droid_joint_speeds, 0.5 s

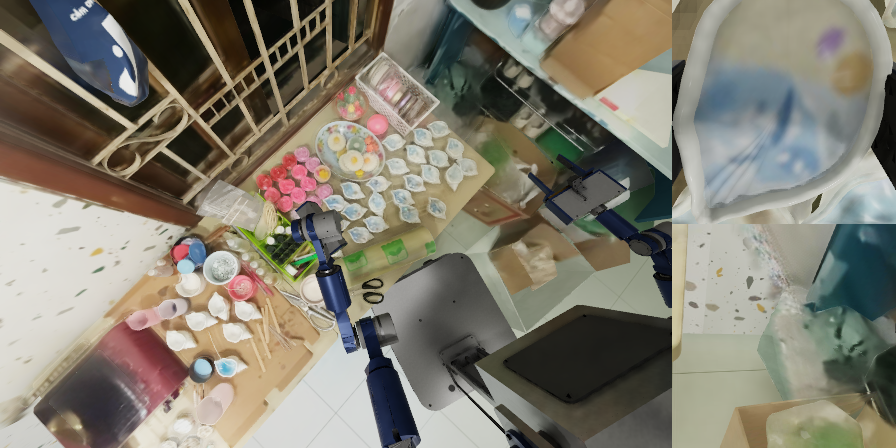R joints -138 68 120 -144 33 34 -13, 387 -405 116, 92 -1 -39, 10 -96 27, 86. L joints -128 -99 97 -72 -13 105 65, 532 267 56, 4 -28 -96, -98 -18 1, 54. Camera 423 316 913, 13 -7 -99, -45 -89 0

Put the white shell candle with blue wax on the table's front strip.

[0.00, 0.00, 0.00, 0.00, 0.00, 0.00, 0.00, 0.00, -0.05, -0.03, 0.00, -0.08, 0.00, 0.13, -0.05, 0.43]
